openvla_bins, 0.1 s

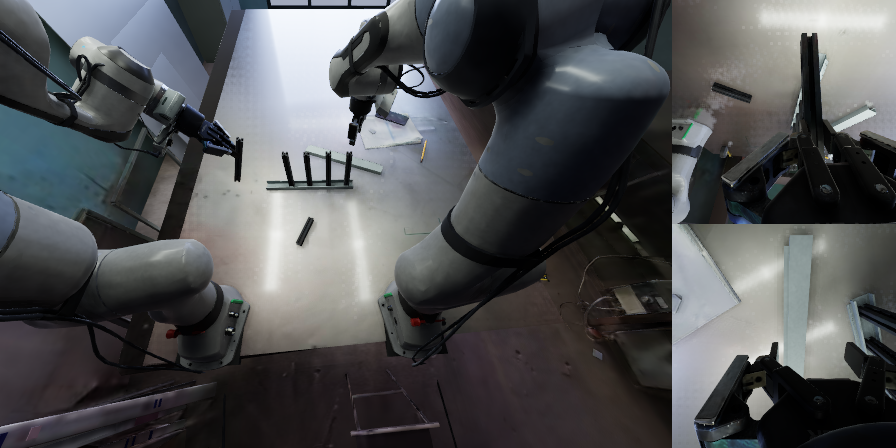R 73 -331 830, -7 49 87, -33 81 -48, 76. L -319 -228 689, 60 38 70, -14 -82 56, 20. Camera 704, 3 -49 -87

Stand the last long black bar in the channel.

128 128 128 128 128 128 220 137 129 132 132 143 125 0
